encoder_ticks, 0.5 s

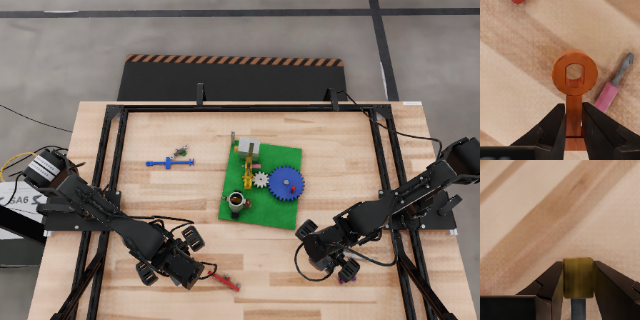R joints 27 88 47 -27 -5 -18, -155 -178 57, -25 29 -92, 71 71 3, 18. L joints -33 95 61 -51 -6 22, -150 198 68, 4 -13 -99, -57 81 -13, 8. Camera -306 25 1042, 42 0 -91, 0 -100 -1
2355,3049,2583,1737,1990,1841,18,1669,3129,2746,1470,1982,2300,8

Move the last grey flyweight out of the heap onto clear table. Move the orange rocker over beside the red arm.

2317,3127,2551,1880,1994,1974,2,1787,3241,2793,1488,2048,1837,0
